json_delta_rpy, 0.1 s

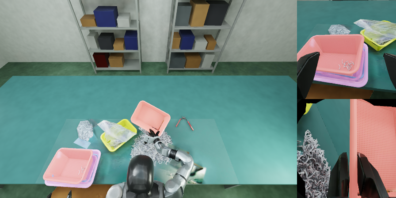R 407 -15 154, 85 46 -25, 45 -41 79, 9. L -27 397 319, 95 16 -27, 15 -99 -6, 82. Camera -75 -26 1082, 66 3 -75, 4 -100 0

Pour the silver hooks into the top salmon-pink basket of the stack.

{"right": {"position": {"x": -5.4, "y": -24.5, "z": -6.6}, "rotation": {"roll": 2.5, "pitch": 3.8, "yaw": -4.1}, "grip": 0.00}}
